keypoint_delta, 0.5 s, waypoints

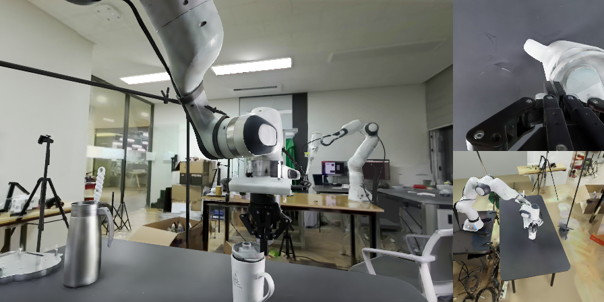R 96 198 561, -1 100 0, -91 -1 41, 6. Camera 344, 0 -8 100, 100 -1 0

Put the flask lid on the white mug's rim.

R496498494513500496490500506
